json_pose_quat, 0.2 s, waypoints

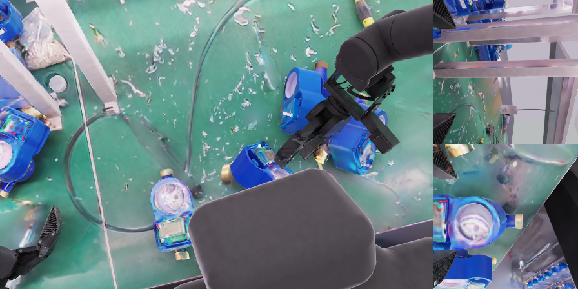R 255 -139 95, -38 63 -68, -19 66 73, 94. L 295 337 237, 84 -53 -7, -54 -84 -1, 108. Camera 68 56 1176, 23 -6 -97, -24 -97 0
{"right": {"position": [0.255, -0.139, 0.095], "rotation": [0.141, 0.165, -0.900, -0.377], "gripper": 0.094}, "left": {"position": [0.295, 0.337, 0.237], "rotation": [0.186, 0.701, -0.208, 0.656], "gripper": 0.108}}

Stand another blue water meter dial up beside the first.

{"right": {"position": [0.242, -0.118, 0.081], "rotation": [0.162, 0.161, -0.901, -0.369]}}
